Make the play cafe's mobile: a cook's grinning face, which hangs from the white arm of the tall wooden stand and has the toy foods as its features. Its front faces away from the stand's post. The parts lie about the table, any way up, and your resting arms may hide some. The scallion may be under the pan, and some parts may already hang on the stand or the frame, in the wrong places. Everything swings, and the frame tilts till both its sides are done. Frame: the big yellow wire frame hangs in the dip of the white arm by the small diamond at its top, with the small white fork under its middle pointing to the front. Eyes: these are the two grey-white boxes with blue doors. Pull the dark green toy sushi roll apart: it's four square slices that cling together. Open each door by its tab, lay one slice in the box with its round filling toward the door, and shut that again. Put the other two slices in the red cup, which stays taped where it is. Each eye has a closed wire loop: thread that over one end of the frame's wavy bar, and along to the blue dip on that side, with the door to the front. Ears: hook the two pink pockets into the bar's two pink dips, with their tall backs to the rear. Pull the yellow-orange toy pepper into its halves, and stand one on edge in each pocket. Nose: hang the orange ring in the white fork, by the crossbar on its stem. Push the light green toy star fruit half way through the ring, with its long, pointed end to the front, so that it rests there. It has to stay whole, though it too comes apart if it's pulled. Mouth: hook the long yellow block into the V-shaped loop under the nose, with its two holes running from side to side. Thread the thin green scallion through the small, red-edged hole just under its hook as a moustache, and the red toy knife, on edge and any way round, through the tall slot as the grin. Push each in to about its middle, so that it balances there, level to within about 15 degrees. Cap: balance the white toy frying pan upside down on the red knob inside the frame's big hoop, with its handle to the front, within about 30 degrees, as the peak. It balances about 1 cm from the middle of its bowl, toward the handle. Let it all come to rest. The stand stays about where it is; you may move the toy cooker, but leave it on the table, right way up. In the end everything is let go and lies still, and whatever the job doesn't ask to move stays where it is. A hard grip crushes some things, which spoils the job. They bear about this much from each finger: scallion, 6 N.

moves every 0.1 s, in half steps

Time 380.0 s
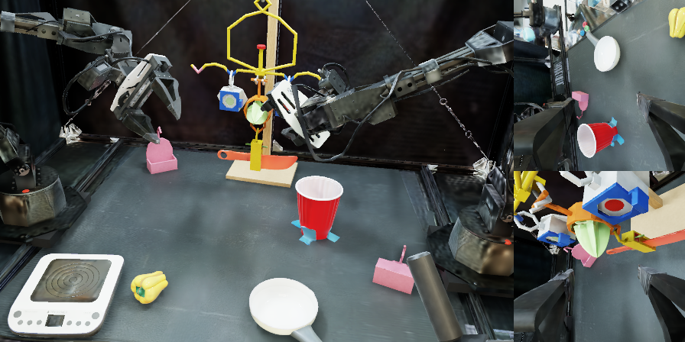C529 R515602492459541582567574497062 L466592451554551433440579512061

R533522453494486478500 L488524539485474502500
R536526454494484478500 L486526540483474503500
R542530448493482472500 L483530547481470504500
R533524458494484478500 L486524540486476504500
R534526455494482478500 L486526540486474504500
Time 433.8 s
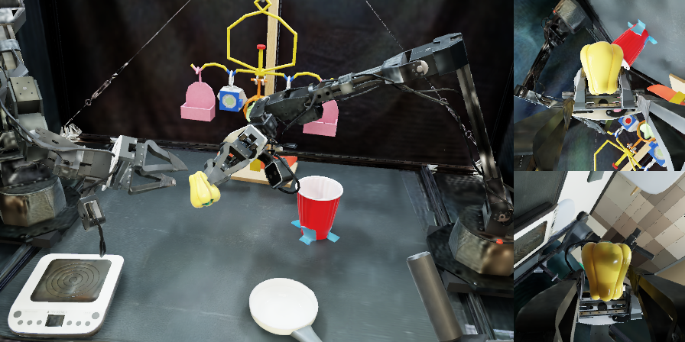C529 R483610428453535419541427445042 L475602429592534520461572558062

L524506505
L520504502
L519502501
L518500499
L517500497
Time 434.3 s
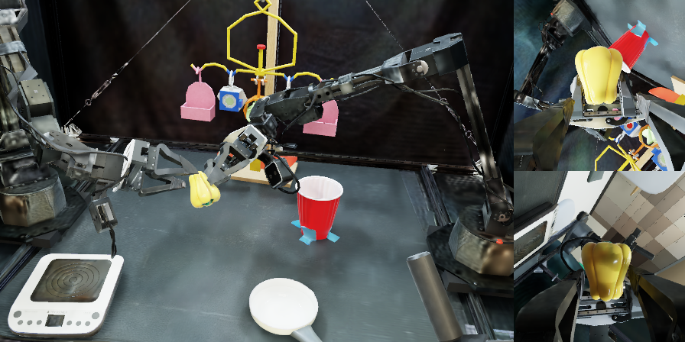C529 R483610428453535419541427445042 L479605431592535520460570559062

L517500497
L518500499
L513496499
L508494498
L504492495
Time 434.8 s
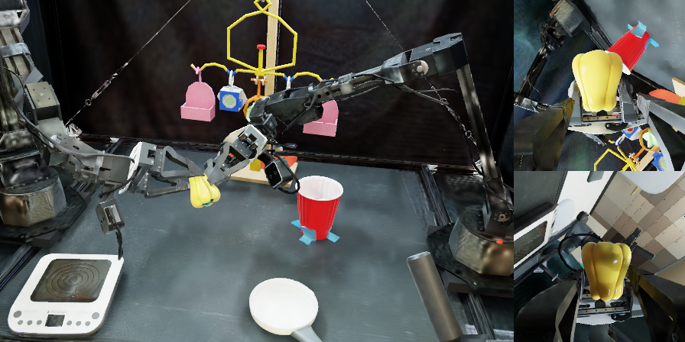C529 R483610428453535419541427445042 L481606431592535520460570559062

L503492494
L503494494
L503494494
L502494496
L501496497
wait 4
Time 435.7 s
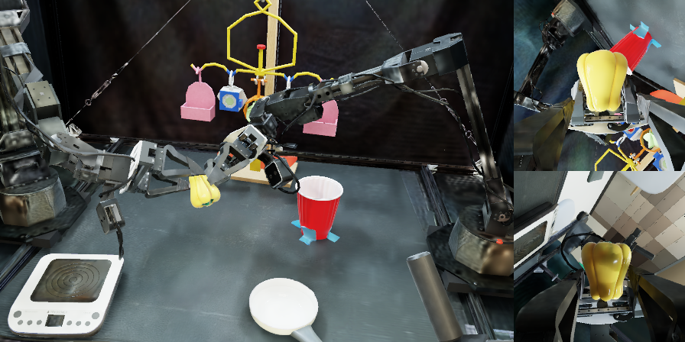C529 R483610428453535419541427445042 L481605431592534520461571558062

L500498500500500500460
L499498498500500500460
L500500500502500499460
L500500500502500499466
L498500501502500499467
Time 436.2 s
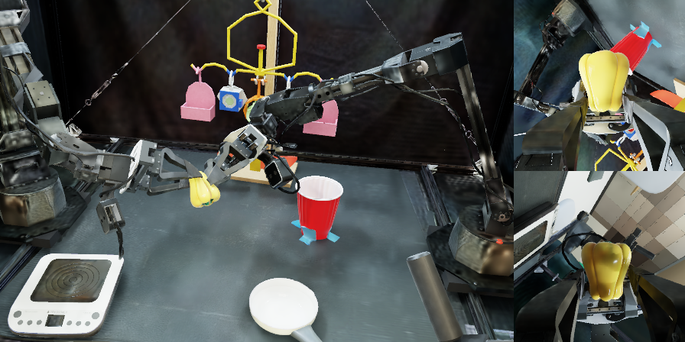C529 R483610428453535419541427445042 L481605431592534520461571558033

L500502500500500500467
L500502500500500500467
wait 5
L489502497
L480502493500502500490
L473502486
L471504482
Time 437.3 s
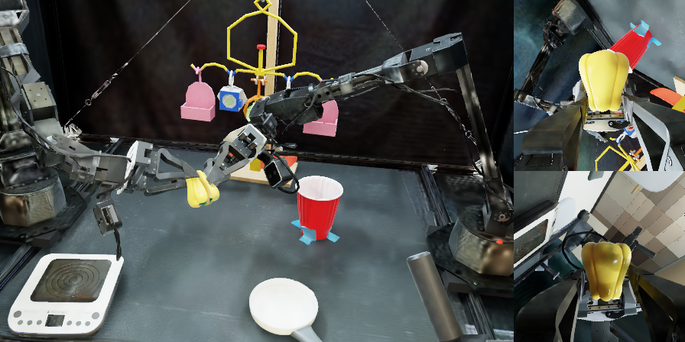C529 R483610429453535419541427445042 L479605430592533520462571559033

L472502479
L482500492
L484498496
L484498496
L483496494
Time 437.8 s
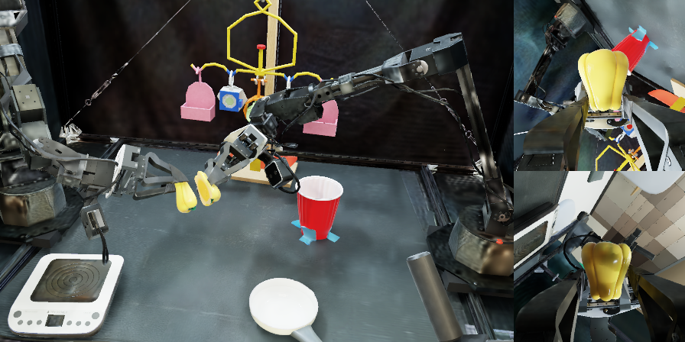C529 R483610428453535419541427445042 L475605427592534519462571559032

L483498494
L487498498
L494500501
L497500502
L497500502
L497500502
L497500502
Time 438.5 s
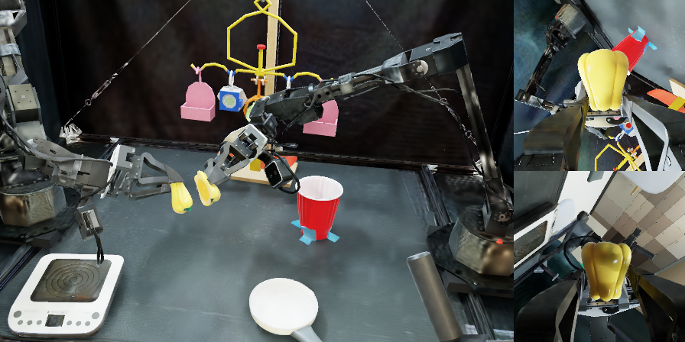C529 R483610428453535419541427445042 L474605427592534519462571558032

hold
hold
hold
hold
R503498505501510502490 L484476500502492503490
R508492509501520502490 L467448503504486507490
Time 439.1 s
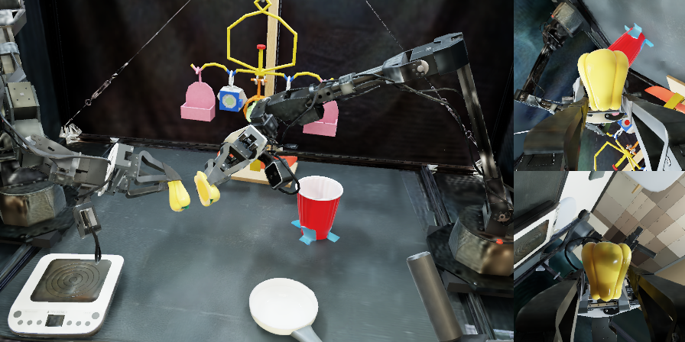C529 R483610429451535421539428443042 L472603427591535522459569559032

R507490508501518502490 L472452500500488504490
R511484507504524502490 L472450512500480512490
R516486507507532505490 L471442526502472520490
R514488504506524503490 L480454521499478514490
R517488509508526502490 L489456532499478514490
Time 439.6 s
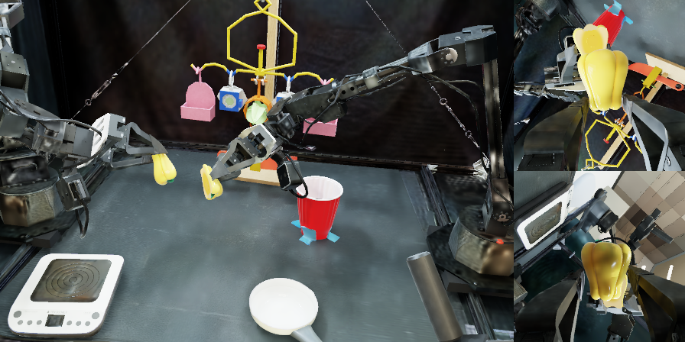C529 R485608431436537433529431434042 L466593431583543536444563554032

R519492517510532501490 L495454547500474521490
R514492517508528502490 L498460545500476516490
R516492516508526502490 L503460554500476516490
R520494518509528499490 L502458559504476519490
R521494520509526499490 L503456561503476517490
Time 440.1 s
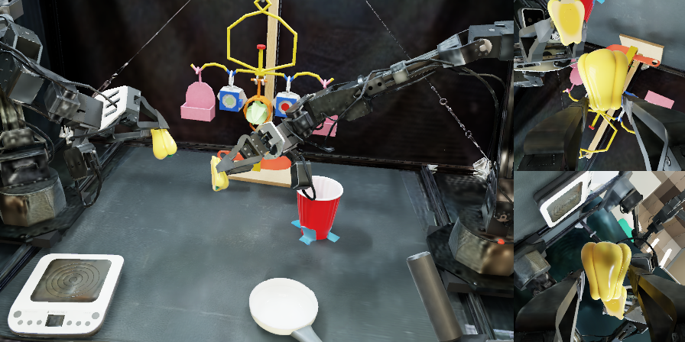C529 R487606436422540451515436424042 L464586442568553550427551546032

R521494520510526501490 L502462568505476516490
R522498522509528499490 L504468574505478516490
R522498522511530498490 L503470581506476515490
R525500523511528498490 L504476586506478515490
R526502524511528498490 L504484586509478516490
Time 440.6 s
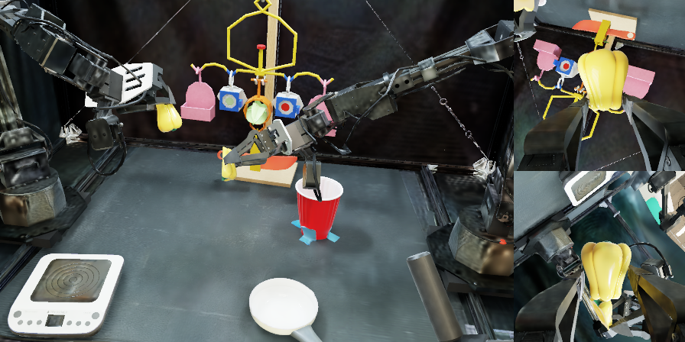C529 R491604441414542472498442418042 L464581458552558563415537536032

R527504526510528497490 L505488588511480515490
R528506528509530495490 L507498588512482516490
R528504528510528494490 L511506586513484515490
R529506527510528494490 L512510588514484517490
R523508519507520496490 L511512558511490512490
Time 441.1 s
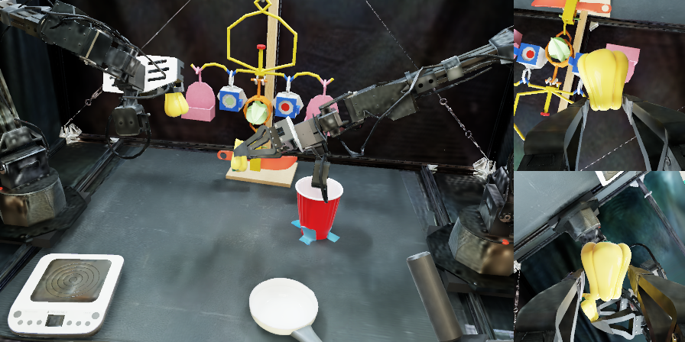C529 R497602448411545494479448417042 L465581476536557574407524528032

R523510519506520494490 L511516558512492514490
R526512524505524493490 L511518567512494516490
R530510529509526492490 L512520585513492518490
R534510531508528491490 L511520591513492518490
R535512533508530491490 L510522589513492518490
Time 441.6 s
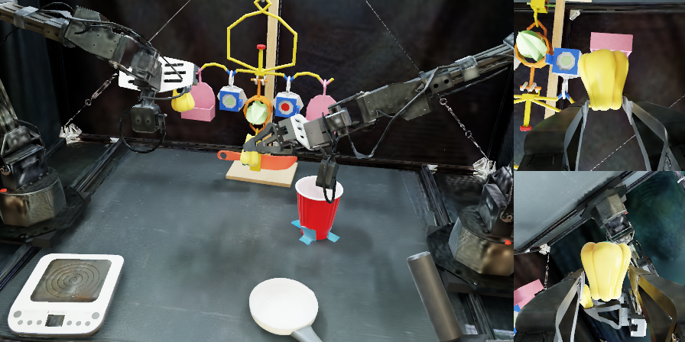C529 R502602454413548513462453420042 L467584492527555579404511525032

R535512533508530491490 L509524583511494519490
R537508536510534490490 L510522585510494517490
R540502541509538488490 L511520586508496514490
R530502531507528492490 L508514562506496510490
R531500533508528491490 L510512545504500507490
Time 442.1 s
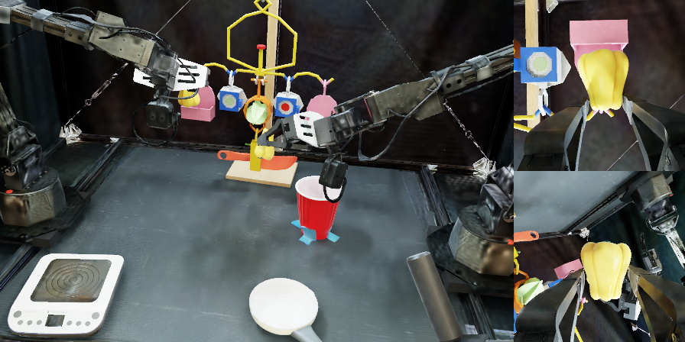C529 R510602461423552536440460430042 L468588507519553583402501522032

R535498540509534488490 L513512534503502505490
R540498546510540485490 L511510526
R537496548510542485490 L506508518
R537492548512542484490 L503504510
R534492547512544484490 L504506507
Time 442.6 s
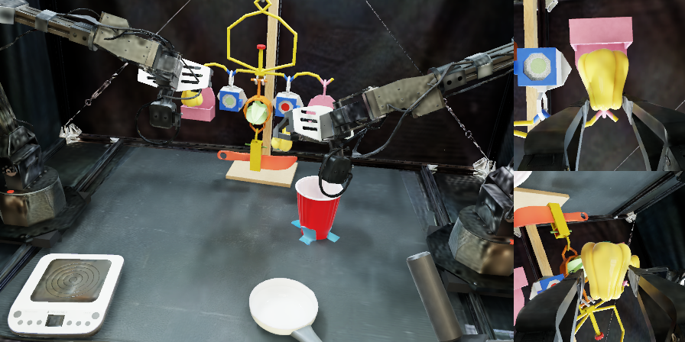C529 R520601471443556560418470451042 L470589510520552583403501523031

R533490545511544482490 L501504506
R533486545511542482490 L501504506
R535486549511542482490 L501502506
R536486551512544481490 L500502504
R537486548511544480490
